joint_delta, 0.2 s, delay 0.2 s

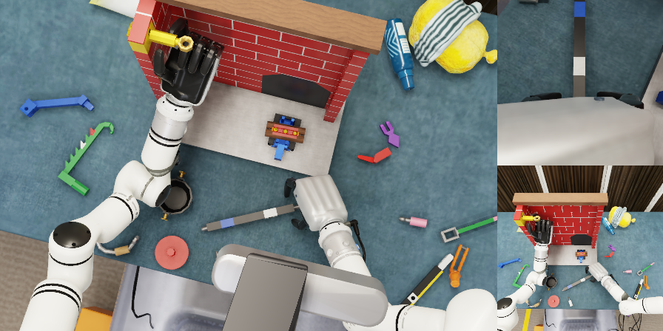R joints 51 -93 5 -93 -45 51 -28, 363 -68 29, -21 46 -86, 90 43 0, 44, tips -13 68 130, -12 133 136, -17 90 80, -35 89 75, -54 94 72. L joints -58 -120 -46 -27 97 81 -169, 516 179 415, -3 43 90, 94 -29 17, 24, tips 21 72 129, 23 119 135, 24 86 78, 40 87 71, 58 93 65. Camera 195 -17 1360, 17 4 -98, 21 -98 0

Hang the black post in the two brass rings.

R496468496530493504500498m500500500 L501498503505501496496506t500500500i500500500r500500500
